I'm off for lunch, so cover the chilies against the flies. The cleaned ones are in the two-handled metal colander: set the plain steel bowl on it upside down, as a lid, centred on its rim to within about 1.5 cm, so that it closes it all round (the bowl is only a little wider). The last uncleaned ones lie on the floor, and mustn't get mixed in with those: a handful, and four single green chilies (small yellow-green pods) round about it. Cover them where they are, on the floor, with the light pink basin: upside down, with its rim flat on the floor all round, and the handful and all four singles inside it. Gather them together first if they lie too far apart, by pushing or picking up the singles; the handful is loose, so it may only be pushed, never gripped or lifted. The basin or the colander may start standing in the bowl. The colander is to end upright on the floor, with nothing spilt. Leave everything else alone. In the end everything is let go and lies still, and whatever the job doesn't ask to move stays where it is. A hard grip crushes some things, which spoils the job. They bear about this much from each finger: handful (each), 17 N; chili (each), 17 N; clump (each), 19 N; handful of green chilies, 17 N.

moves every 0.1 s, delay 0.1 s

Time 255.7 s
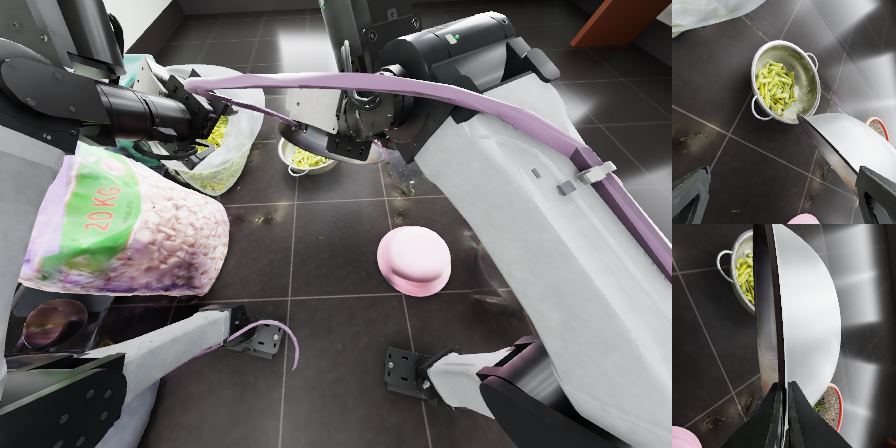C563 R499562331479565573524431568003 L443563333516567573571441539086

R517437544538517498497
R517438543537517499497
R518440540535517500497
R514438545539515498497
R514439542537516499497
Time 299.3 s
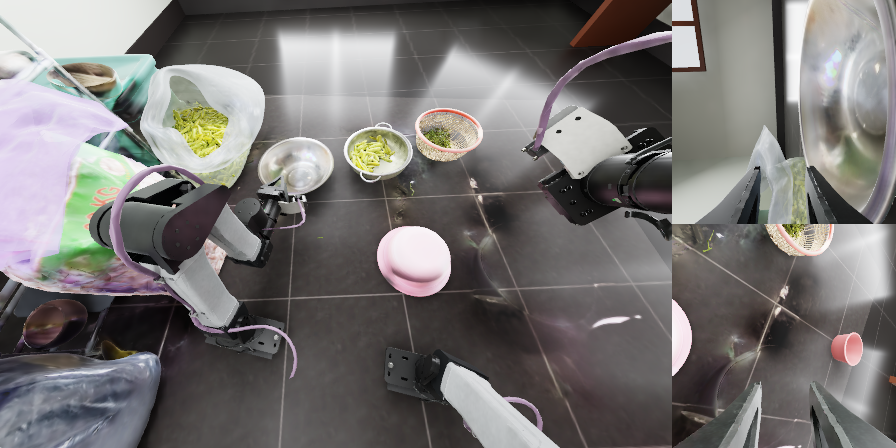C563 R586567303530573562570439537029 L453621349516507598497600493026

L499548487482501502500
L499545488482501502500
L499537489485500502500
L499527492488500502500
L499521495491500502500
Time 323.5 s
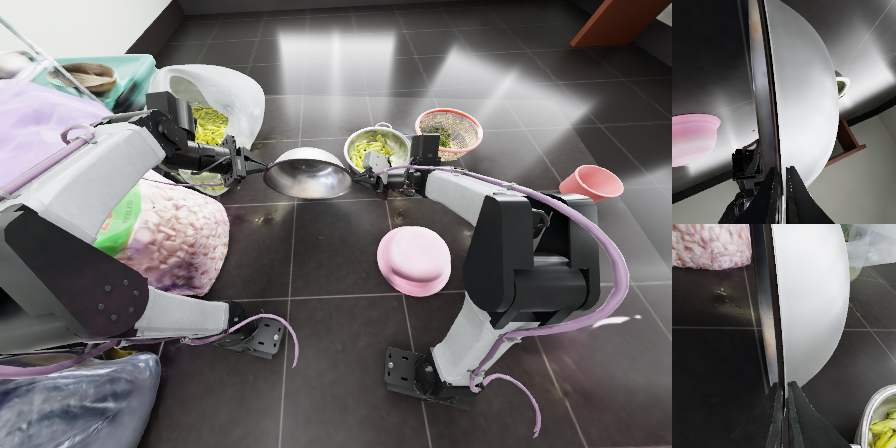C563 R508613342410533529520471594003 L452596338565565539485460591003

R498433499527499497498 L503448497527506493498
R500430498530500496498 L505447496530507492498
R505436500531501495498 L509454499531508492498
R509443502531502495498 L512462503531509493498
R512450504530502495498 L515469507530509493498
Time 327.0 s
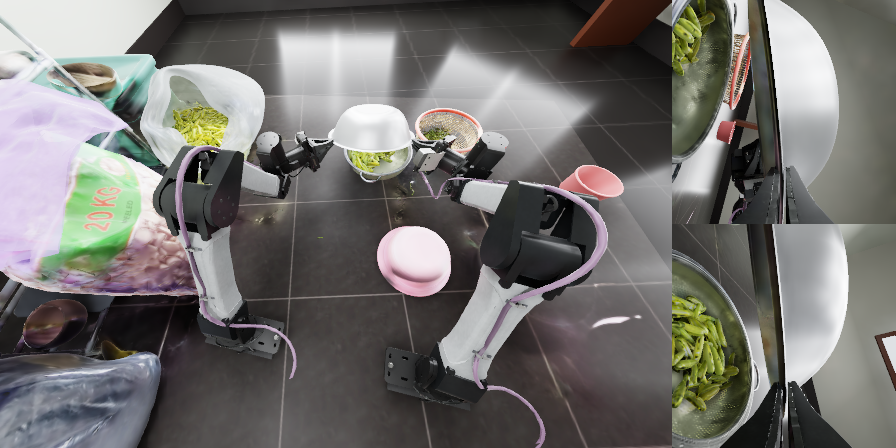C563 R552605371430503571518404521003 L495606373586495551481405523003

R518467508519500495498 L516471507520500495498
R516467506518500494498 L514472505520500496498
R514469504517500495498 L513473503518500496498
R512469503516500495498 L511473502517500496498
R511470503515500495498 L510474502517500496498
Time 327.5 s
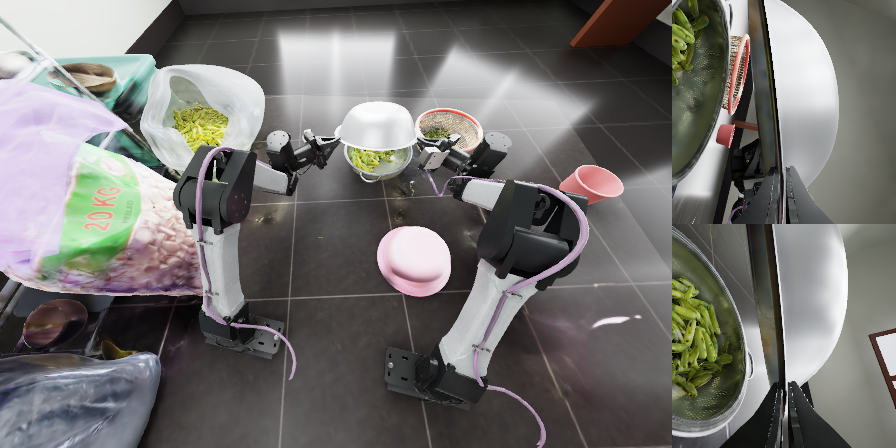C563 R557606375430500571518403518003 L499607378586493550480404520003

R511470502514500495498 L510475502516500496498
R511470502514500495498 L510475502515500496498
R511471502513500495498 L510476502514500496498
R509471501513500495498 L508476500514500496498
R507472499513500495498 L506476498514500496498
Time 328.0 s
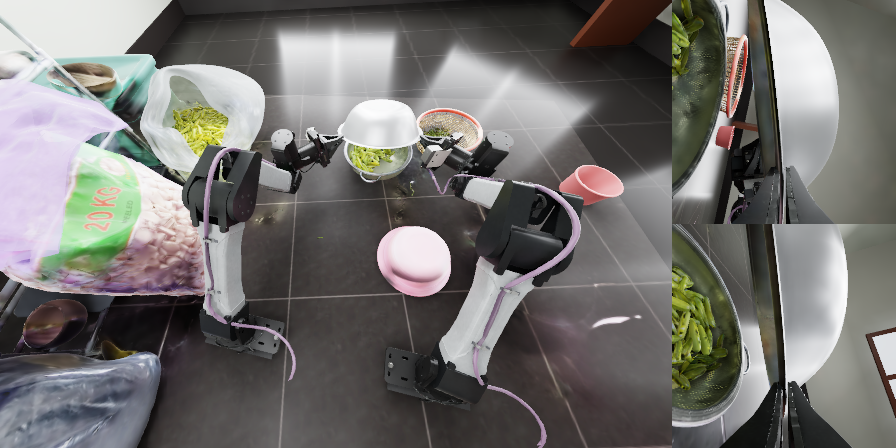C563 R560606377430499571518403516003 L502607380586492550480404519003

R506472498512500495498 L505476497514500496498
R505471498513500495498 L504476497514500496498
R505471498513500495498 L504475497514500496498
R505470498513500495498 L504475497514500496498
R504471498512500495498 L503476496514500496498
R503474498512500495498 L501477496513499496498
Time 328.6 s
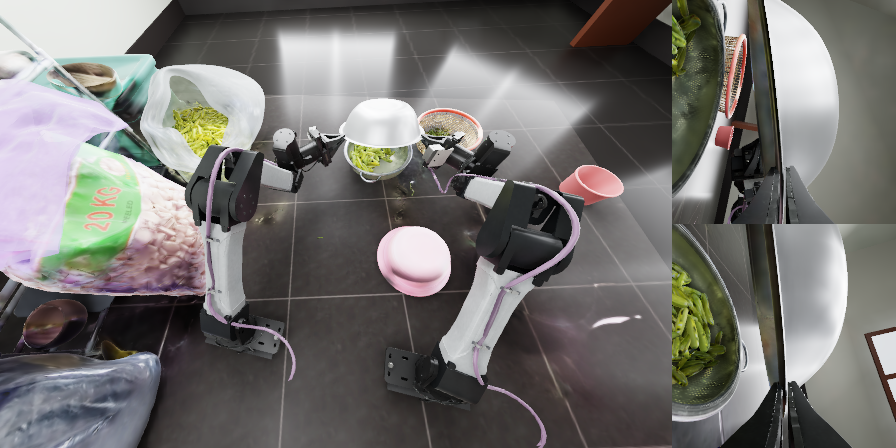C563 R561605377430498571517403515003 L503606380587491549480404518003

R501477498510500496498 L499480496512500497498
R499480498509500497498 L499482496511500498498
R499484498507500497498 L498484497509500498498
R500487499505500497498 L499487497507500498498
R500491499503500498498 L499490498505500499498
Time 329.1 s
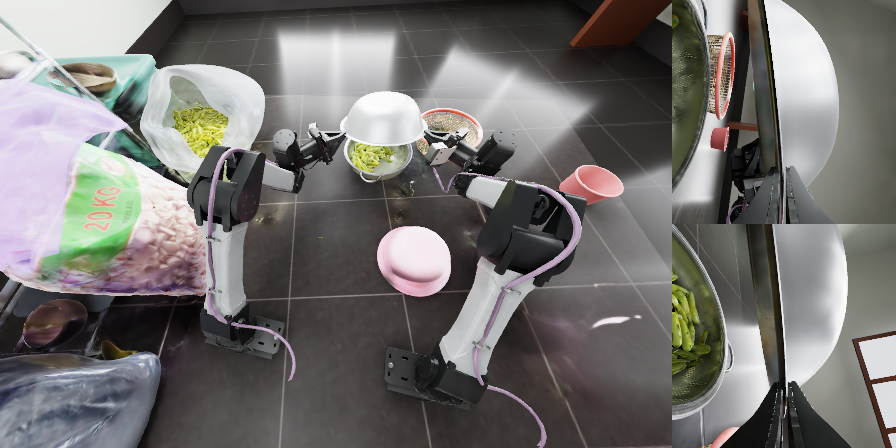C563 R561602377430495571516402509003 L503604380586486549478403511003

R500493499 L499492498504500499498
R500495499 L499493499503500499498
R500498500 L499495499
L499497500
R501503501
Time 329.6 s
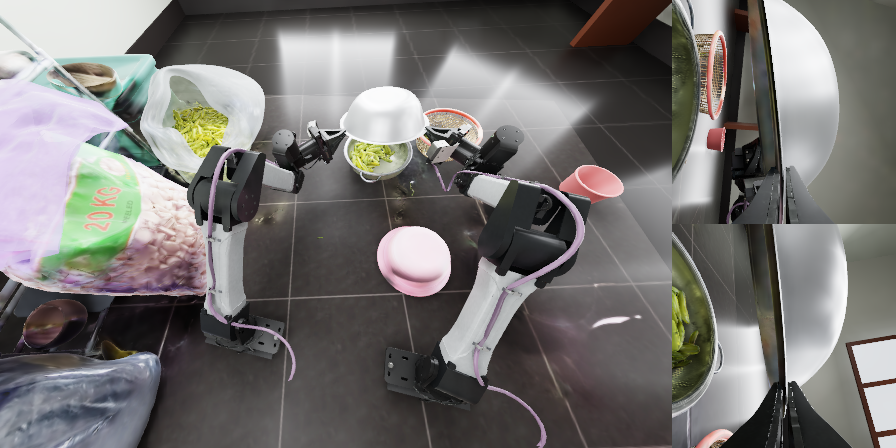C563 R561599377429494570514401505003 L503602379586483548477403508003

R501504501
R501505501
R500504501
R500504500
R500504500
R500504500
R500504500
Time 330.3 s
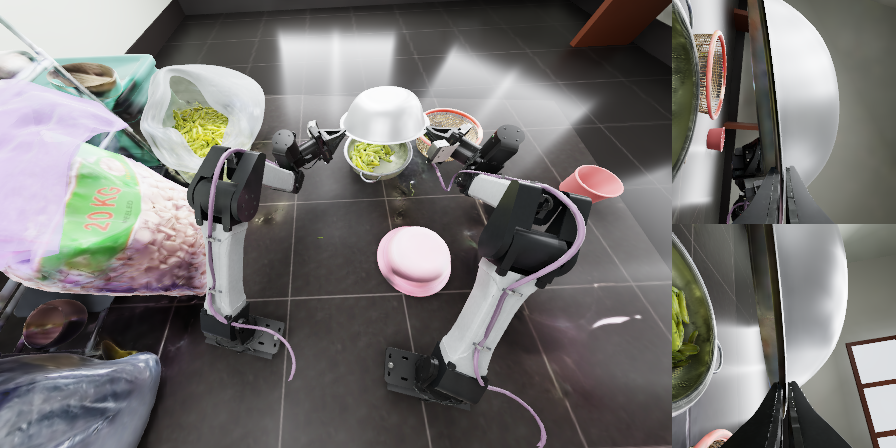C563 R561599377429494570514401505003 L503602379586483548477403508003

R500504500
R500503500
R500503500
R500503500
R500511500500501501498 L500506500501500501498
R500519499 L500514499502500501498
R500527498502501501498 L500522498503500501498
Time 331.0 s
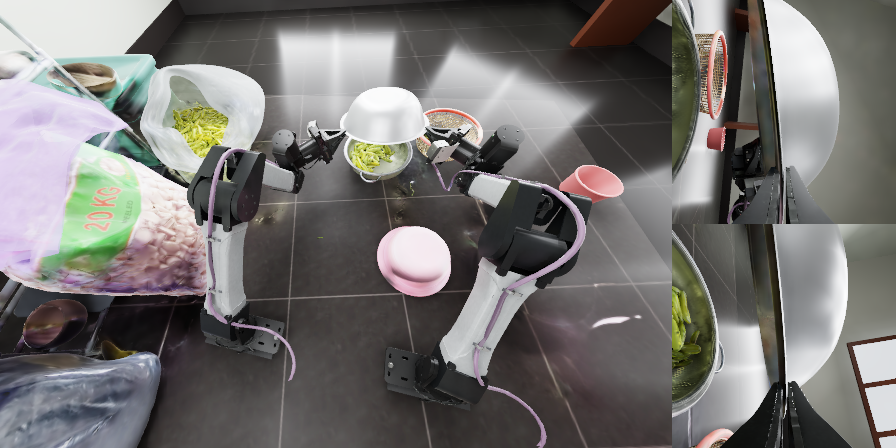C563 R561599377429494570514401506003 L503602379586483548477403508003

R500534497503500502498 L499528497504500502498
R500541498503500502498 L499533497504499502498
R500545498502500503498 L499537498503499503498
R500539498501500503498 L499531498
R500534498 L500527498
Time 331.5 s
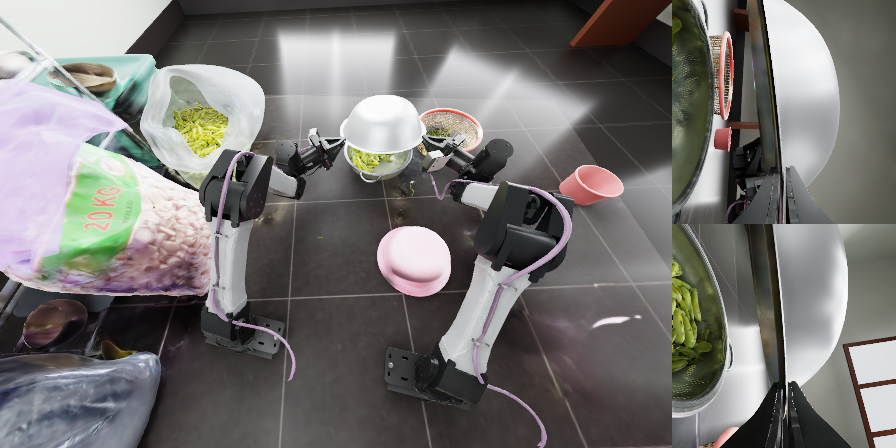C563 R561607376429492570514401502003 L503610379586482547477403504003

R500529498 L500522498
R500526498 L500521499
R500527499 L500521499
R500525499 L500519499
R500525499 L500519499
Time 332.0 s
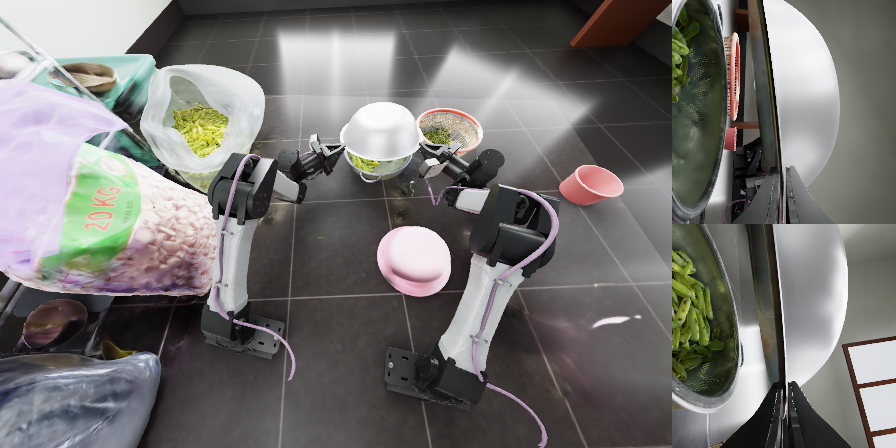C563 R561612375429491570514401501003 L503615378586482547478403503003

R500524499 L500518499
R500525499 L500519499
R500527500 L500521499
R500525500 L499519499
R499521500 L500515499
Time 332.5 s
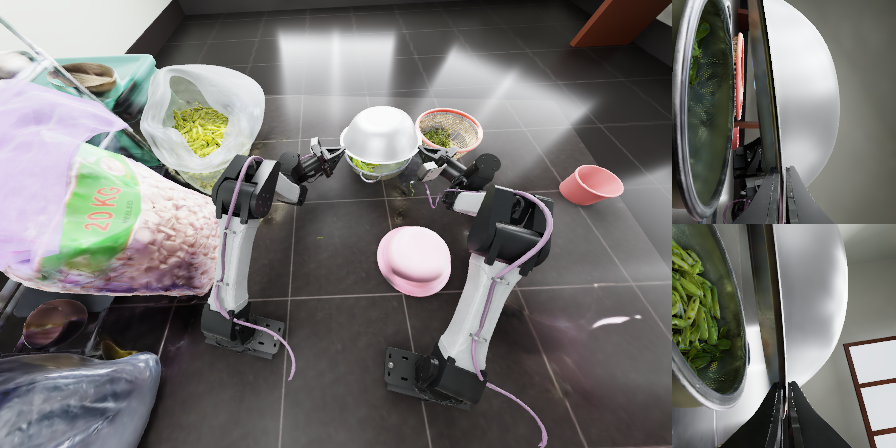C563 R561616375429491570514401501003 L503619378587482547478402503003

R499516500 L499511499
R499514500 L499509499
R499514500 L499509499
R499514500 L499508499
R499512500 L499508499
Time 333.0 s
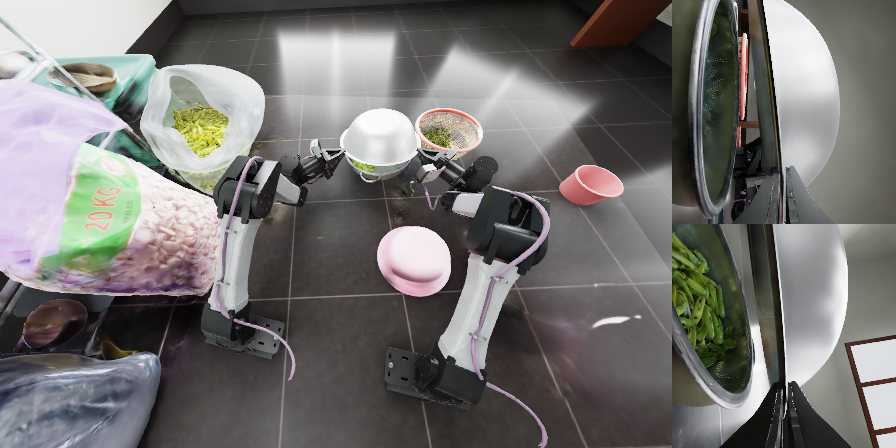C563 R561618375429490570515401501003 L503620378587483547479402503003

R500509500 L499505500
R499504501
L500498500
L500497500
L500497500
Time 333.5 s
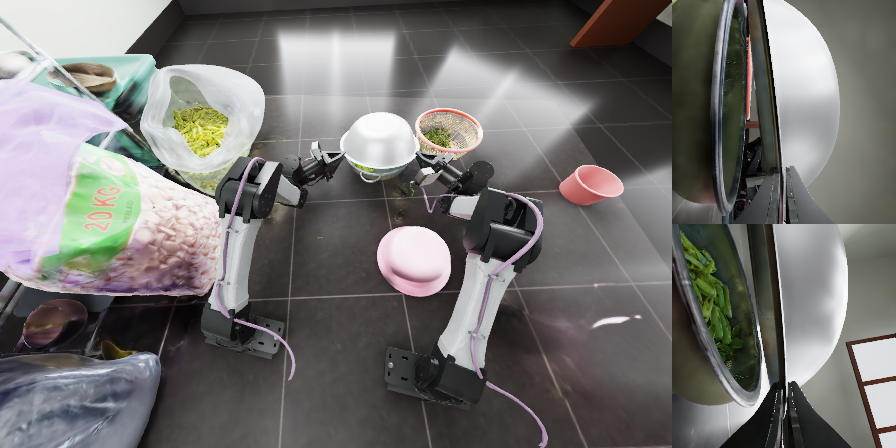C563 R561621375429490570516401502003 L503622378587484547480402504003

R500501500 L500500499
R500503500 L500501499
R499509500499500499509 L500508499499500502509
R499515499497500497500 L500514498498500504500
R499520499497500496500 L500520498497500506500
R499523498497500495500 L500527497495500507500
R499525497497499494500 L500530497494500508500
R499527496497499494500 L500534497493501509500
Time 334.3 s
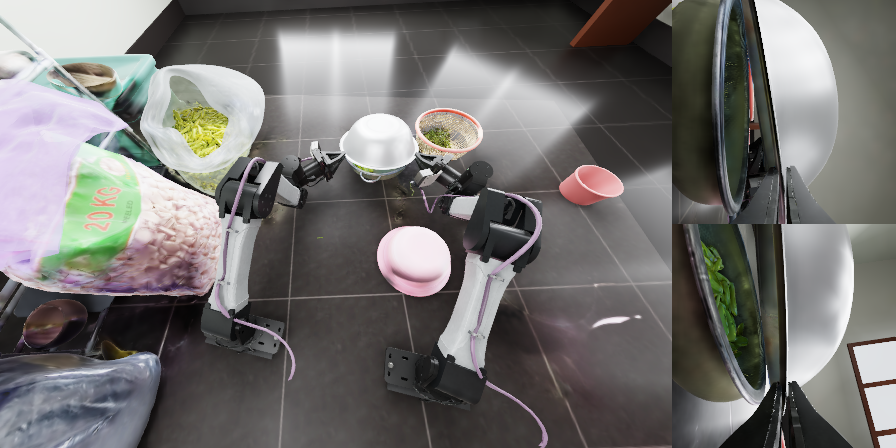C563 R561623375429492570512401501004 L503623378587484547483401498004

R499527496498499494500 L500536497493501510500
R499526495498498493500 L500538497492502510500
R499524495499498494500 L500538497491502509500
R499522495499498496500 L500538497490502507500
R499522495498498498500 L499538497488501506500
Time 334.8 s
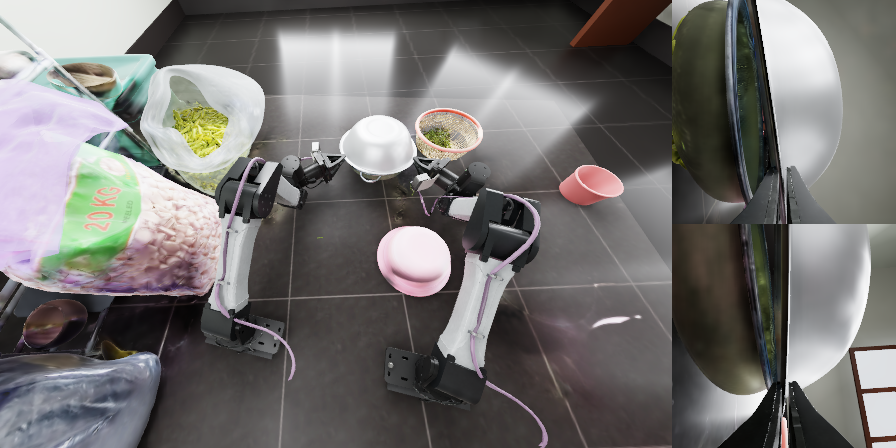C563 R561628375429495570505400498004 L503626377588488546490401492004

R499522495496497500500 L499538497486501505500
R498523494494498501500 L499537497485501504500
R498524494492498502500 L499537497483501504500
R498523493492498502500 L499536497483501503500
R498523493491498503500 L499534497483501503500
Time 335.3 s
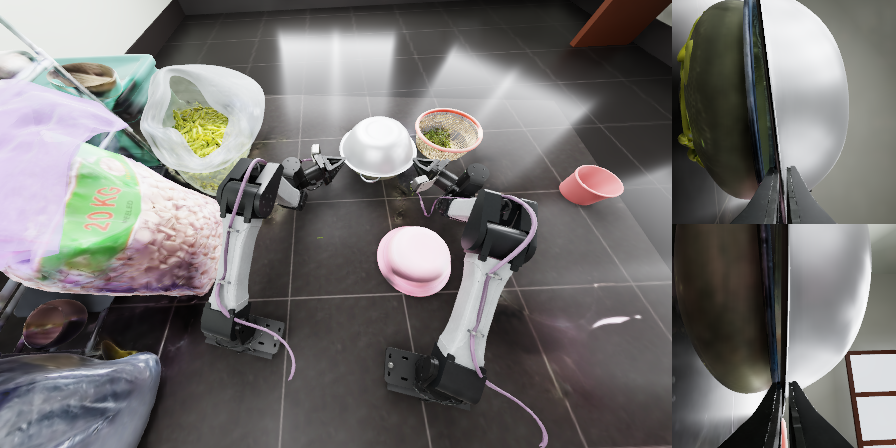C563 R561629375429495570502400495004 L503628377588490546493401491004

R498523493491498503500 L499533497484501503500
R498523493491498503500 L499532497484501503500
R498523494491498503500 L499532497484501503500
R498523494491498503500 L499532497484501503500
R498522494491498503500 L499531497485501503500
R498520494492498503500 L499526498487501502500
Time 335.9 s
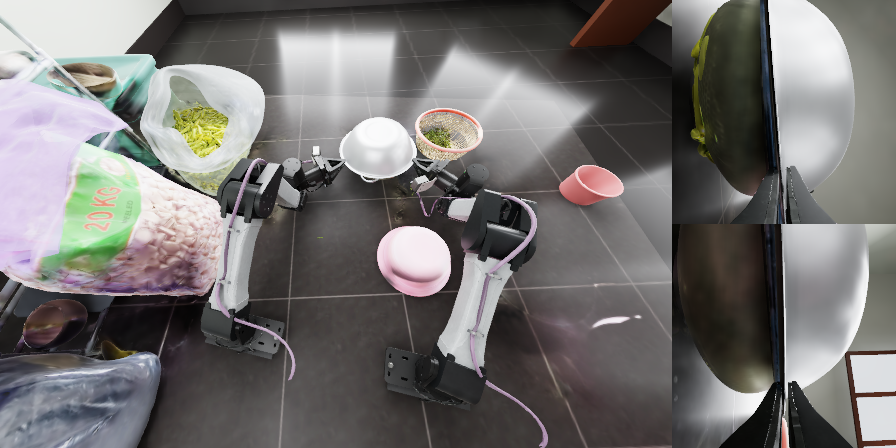C563 R561629375429495570502400495003 L503630377588491546494400494004

R498520494492498503500 L499524498487501502500
R498520494492498503500 L499524498487501502500
R498519494492498503500 L500523498488501502500
R498518494493498503500 L500523498488501502500
R498518494493498502500 L500523498489501502500
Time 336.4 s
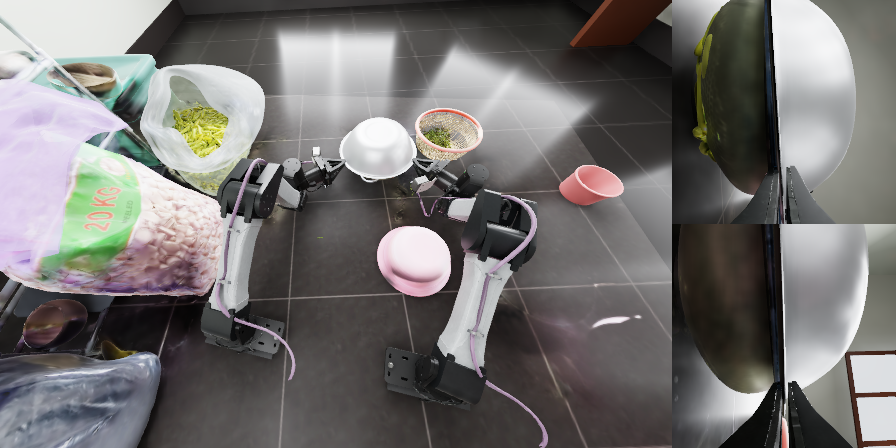C563 R561629375429495570502400495003 L503631376588492546493400495004

R498518494493498502500 L500522498489501502500
R498518494493498502500 L501521497490501502500
R499512496494499502500 L501515498492501502500
R500507498495500502500 L500509498495500501500
R500503499496500501514 L500505499496500501514
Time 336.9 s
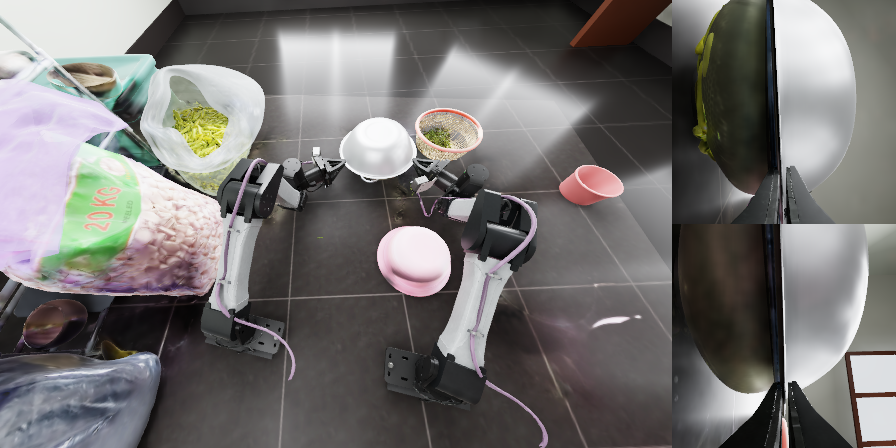C563 R561629375429495570502400495003 L503631376588492546493400496004

R501498500497501501506 L500500499497500500506
R501497500496501500515 L500499500497500501515
R502496501497501498510 L500497501498500503511
R502496501496501497524 L500498501497499504524
R502493501496501496516 L500495502499499505516
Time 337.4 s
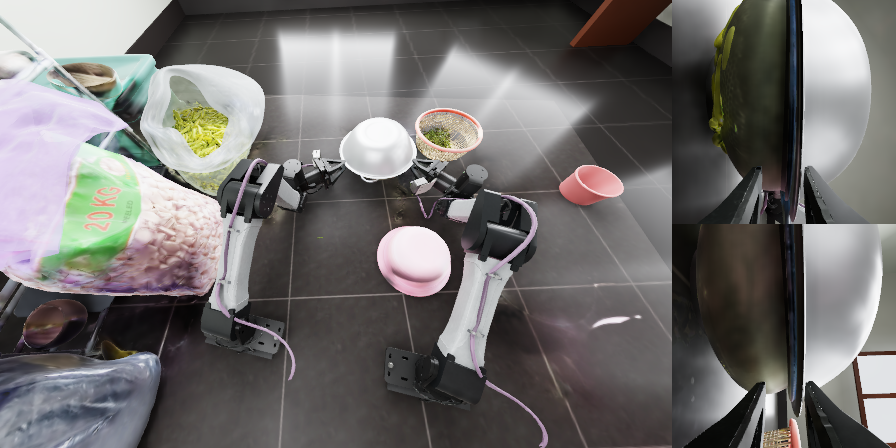C563 R561632375428499570501400499027 L503634376589495546494400501028

R502491502497502497517 L500492503500499504517
R502487502498502497508 L500489504501499504509
R503486503500502497505 L500487504502499503500
R503484503 L500485504503499502500
R503483504 L500484505503499501500
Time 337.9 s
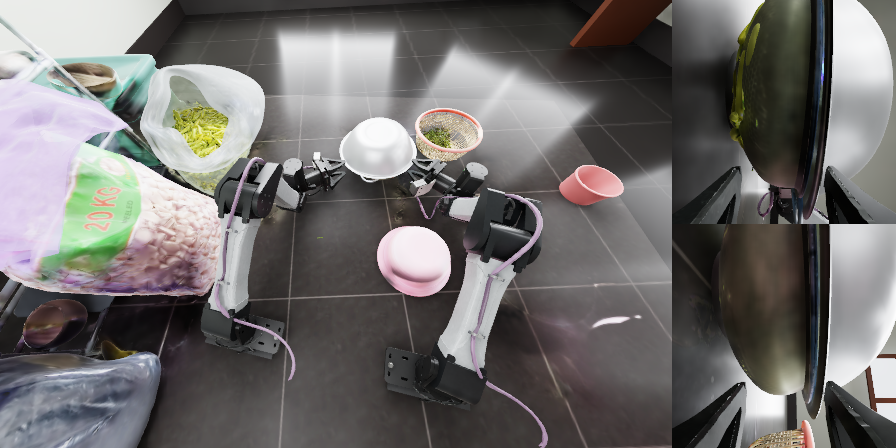C563 R561635374428504569498400504048 L503636375589501546499400505049

R503483504 L500484505503499501500
R503483504 L500485505503499500500
R503484504 L500485505504499500500
R503484504503502499500 L499485504505498499500
R503485504504502499500 L499486504505498499500
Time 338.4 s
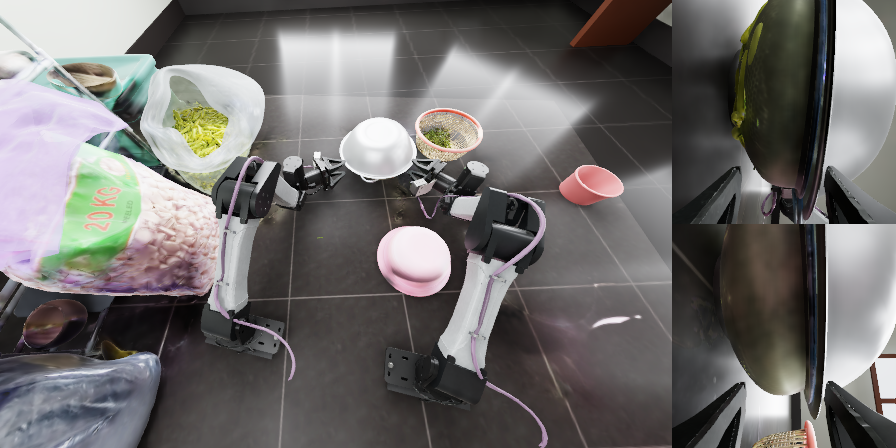C563 R561634374428506569498400506048 L503636375589504545501400507049

R503487504504502499500 L499486504505499499500
R502490503503501499500 L500486504505499499500
R501494502 L500488503505499499500
R501495501 L500491502504499499500
R501496501 L500493502503499499500
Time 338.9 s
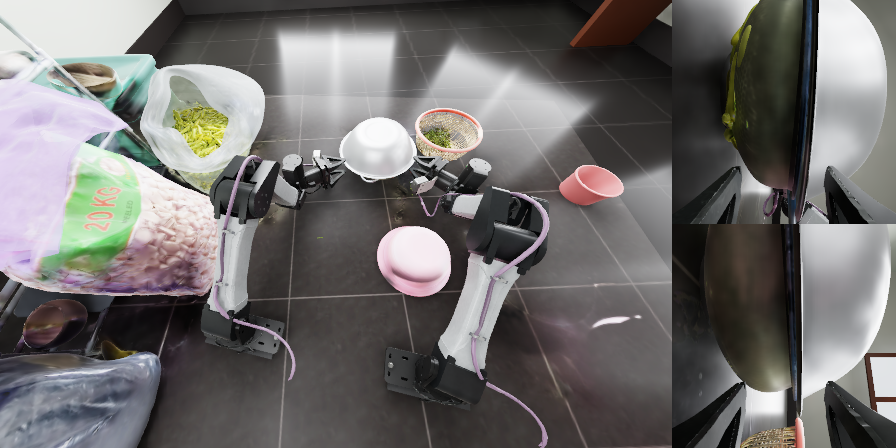C563 R561632375429505570497400504048 L503634376589503546500400505049

R500497501 L500496501
R500497501 L500497501
R501498501 L500498501
hold
hold
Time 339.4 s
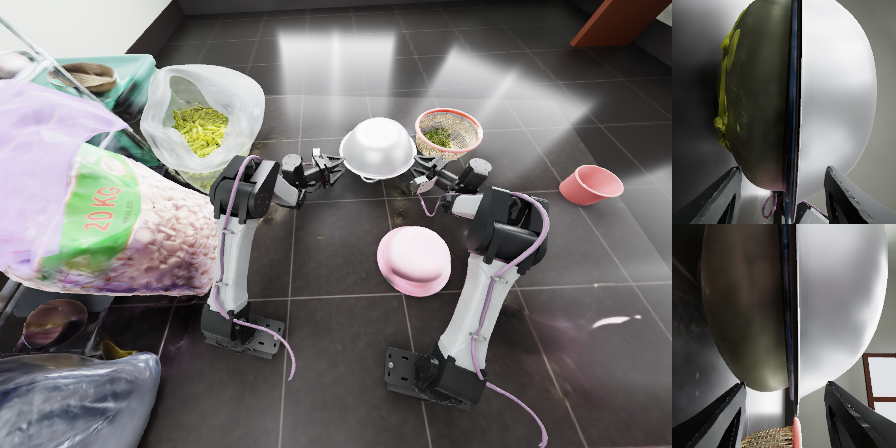C563 R561631375429505570497400503048 L503633376589501546500400503049

hold
hold
hold
hold
hold
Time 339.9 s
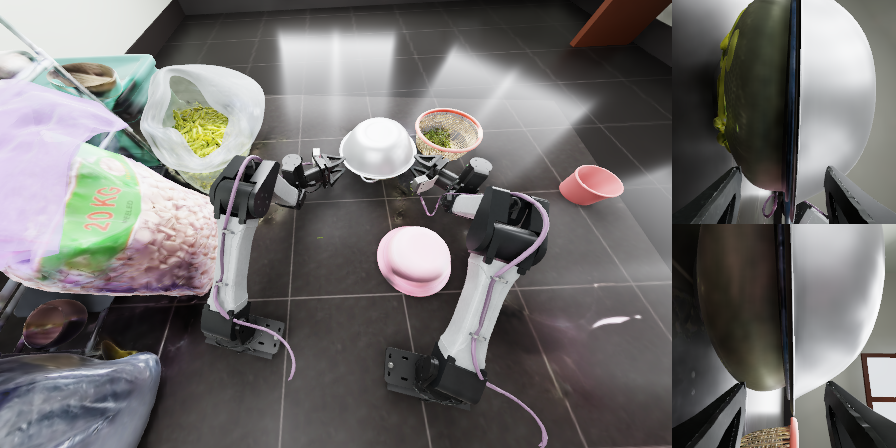C563 R561631375429504570497400503048 L503633376589501546500400503049

hold
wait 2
R504501497499500499500 L492500495498501503500
R509500494498500497500 L484500491497500505500
R516499488496500494500 L474494486496500508500
R523499483495500491500 L465490483495500510500
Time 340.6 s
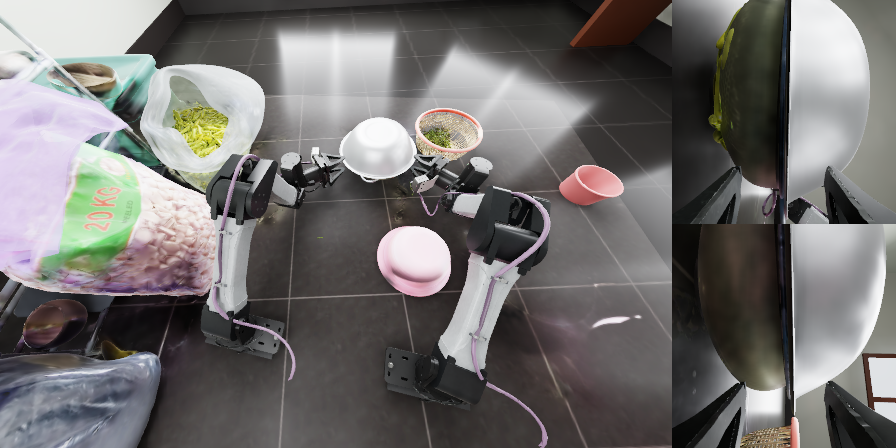C563 R562630375429506570496400504048 L502631375589503546501400503049

R524496480490502495500 L468484489494500512507
R520498478484504500500 L477480493493501512507
R510504479478507506500 L487482493491502513520
R504507482475510510500 L492487491488502513517
R501509484474512511500 L491488489487502514524
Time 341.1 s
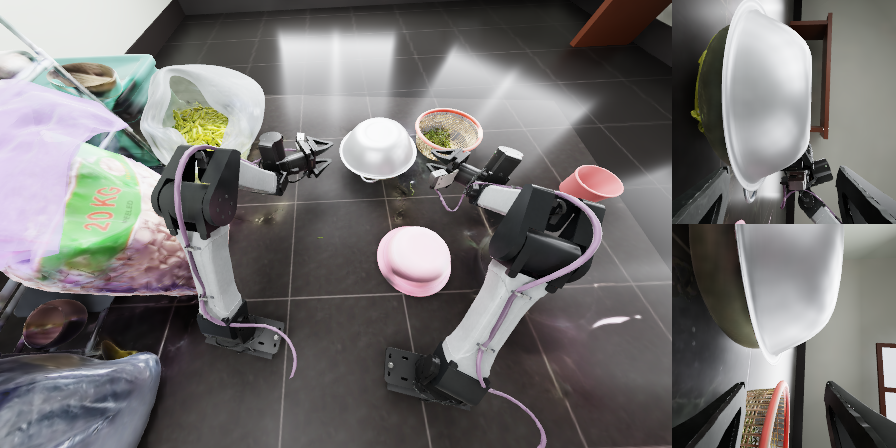C563 R572622371434516574492401514048 L492616374586514549513401505067

R501509485473513513500 L489487487487502514516
R502507485473515514500 L487490484488501512512
R501505484473515514500 L486493482489501511500
R501505482474516514500 L489506485490501508500
R500505481474516514500 L492513490491501506500
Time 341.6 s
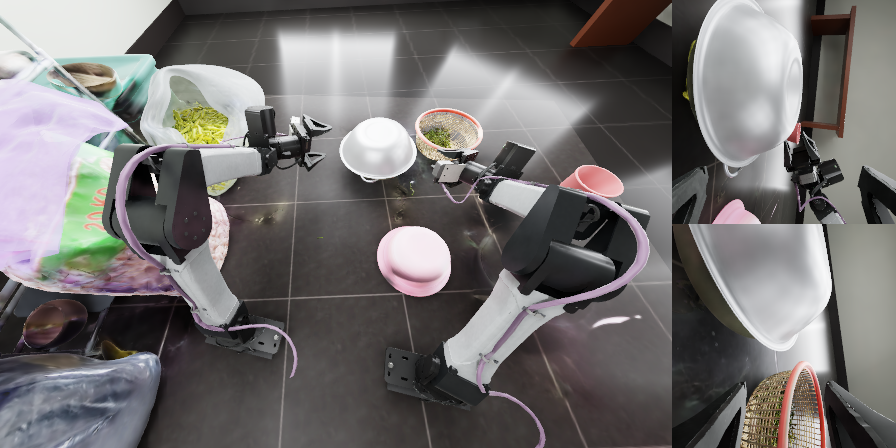C563 R574617366446529579510409541048 L489604369585529545526404512089

R499506479474517515507 L495516495493500504500
R499506478474518515507 L496514497495500503500
R498505476475518515508 L496510498497500502500
R497504475475518515500 L496509499
R497503474476518515505 L497507500
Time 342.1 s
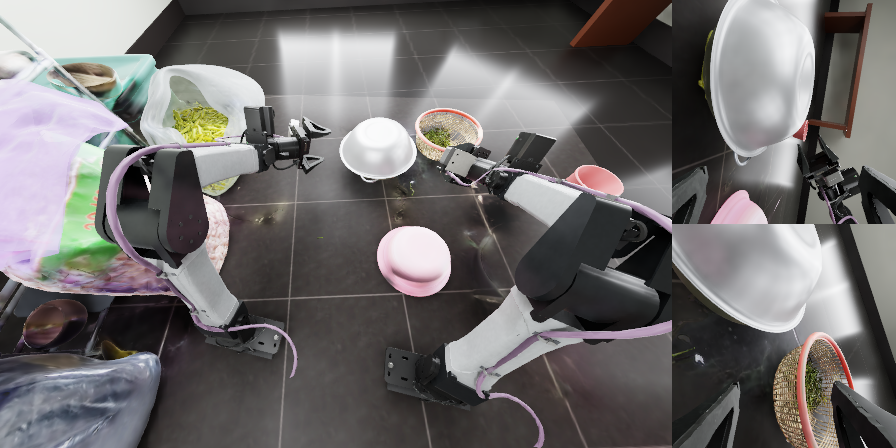C563 R577611360459542581533424556058 L489606368584533543529406516089

R496504472476519515500 L498506500
R496505469476519515505 L499504500
R496505467476520516500 L500504500
R496503466477520516506 L500503500
R495503464478521515500 L500503501
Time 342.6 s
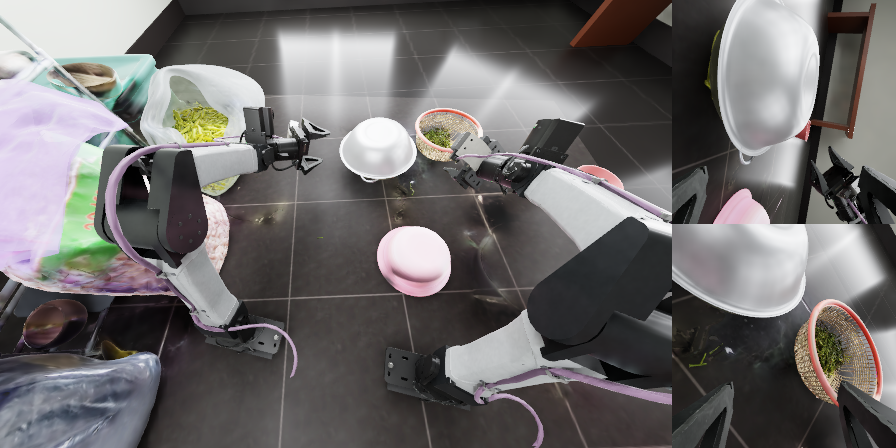C563 R578604353471553580555441559064 L488607368584534543529406517089

R494503462478521515506 L500503501
R494503461478521515500 L500503501
R494502459479522515505 L500503500
R495501457479522515500 L500503500
R494498455480523515506 L501503500
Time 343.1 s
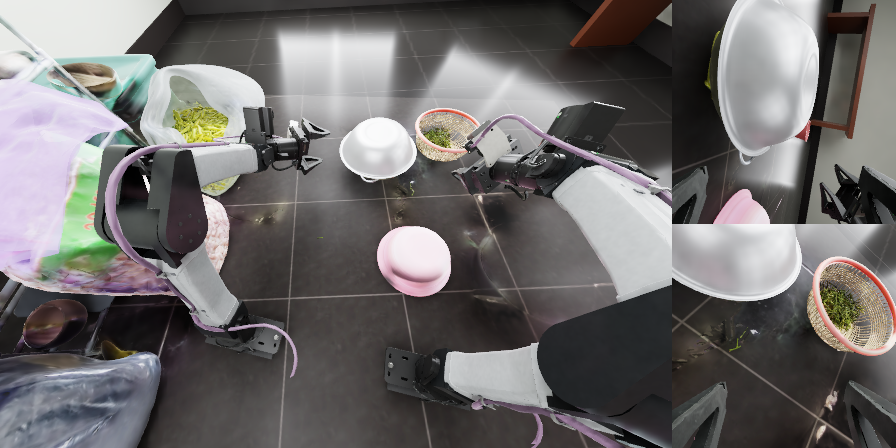C563 R579597340484564575577461550073 L488607368584534543529406517089

R493496454481523514500 L501503500
R493494453482523513506 L500502500
R493491453483522513500
R494495465487517510500
R494496465488516510505
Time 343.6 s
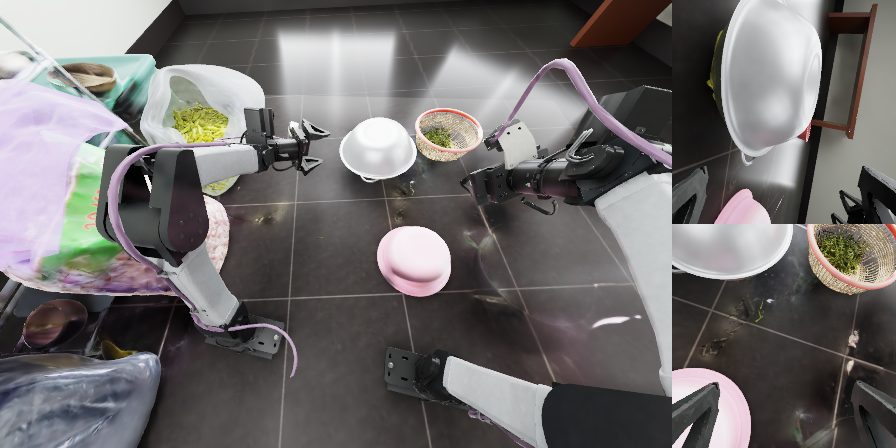C563 R579589324495574567593479531081 L488608368583534543529406517089

R494497462487517510505
R494498466488515509500
R494493463489516508500
R493492460489517508500
R493495461489516507500
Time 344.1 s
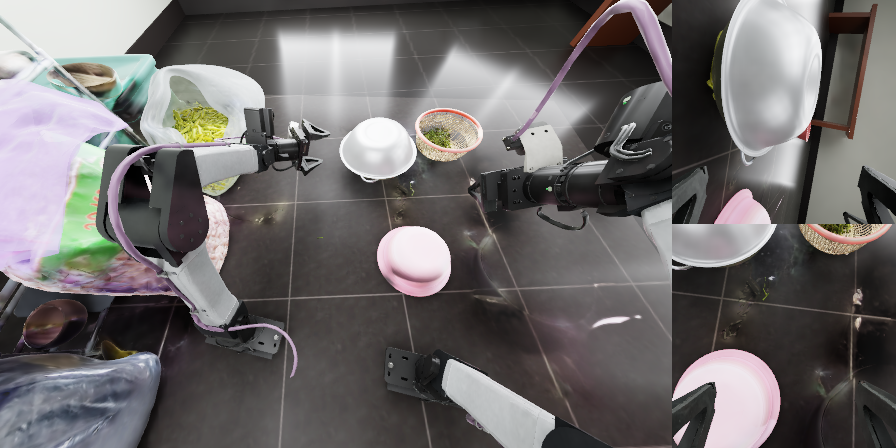C563 R577584312501580560599489513085 L488608368583534543529406517089

R493495460489515507500
R493497463490514507500
R493499466490513507500
R494500470491511506500
R496503478492508505500
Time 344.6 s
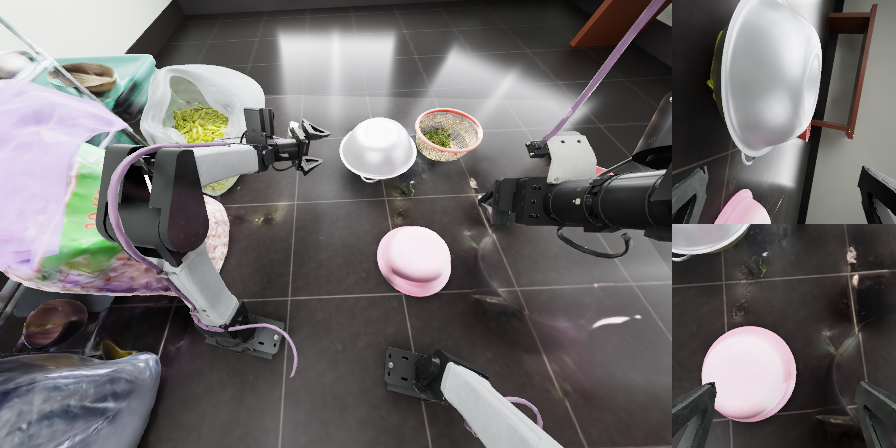C563 R575578299506585553600496496085 L488608368583534543529406517089

R497504482493506504500
R497505485494505504500
R498504486494505503500
R498502487495505502500
R498502488496504502500
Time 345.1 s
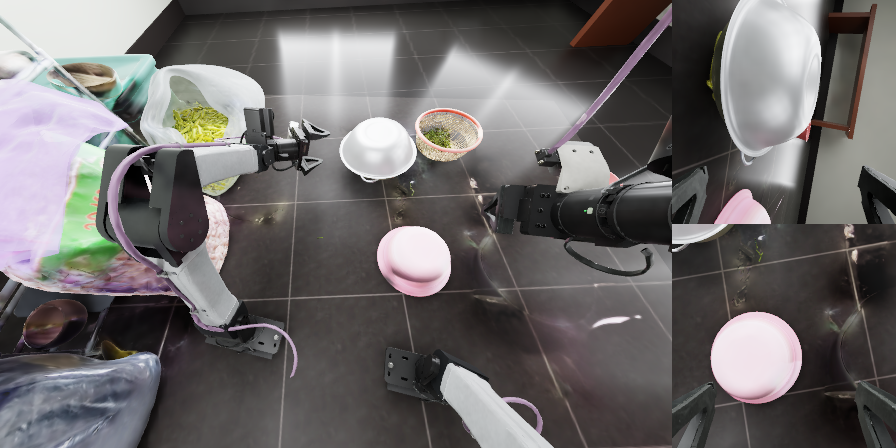C563 R574577293507587549599499488085 L488608368584534543529406517089

R498502489496504502500
R498503489496503503500
R499504492496503502500
R499505495496502502500
R500505497496501502500
